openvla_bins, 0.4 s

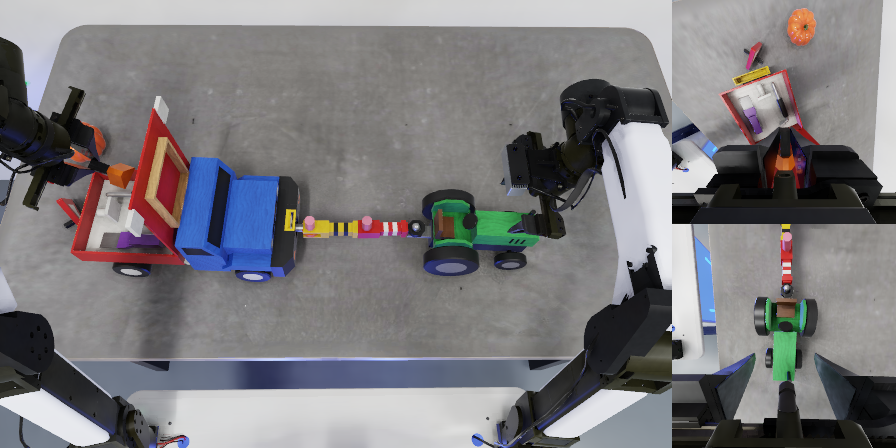R 275 -29 742, -28 38 88, 3 -91 41, 80. L -357 -87 692, 10 15 98, 34 -93 11, 14. Camera 835, 1 -41 -91

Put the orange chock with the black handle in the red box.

128 128 128 128 128 128 233 135 145 159 104 125 124 0
